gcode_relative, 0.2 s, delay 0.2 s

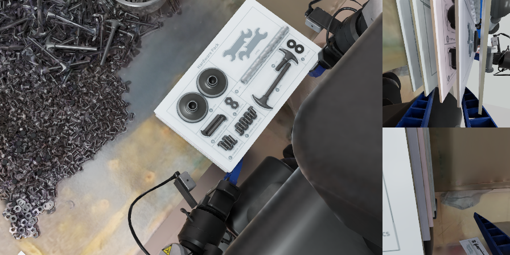R 139 -392 28, 17 -1 -99, 0 -100 1, 102. L 120 -32 43, 21 -92 -34, 0 -35 94, 40. Camera 152 99 1002, 12 -13 -99, -74 -67 0

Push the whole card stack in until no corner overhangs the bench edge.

T1 G91 G1 X5.0 Y0.1 Z0.2 A0.1 B0.1 C0.3 S102.2
T2 G91 G1 X6.2 Y0.0 Z0.7 A-0.1 B0.0 C0.4 S39.7
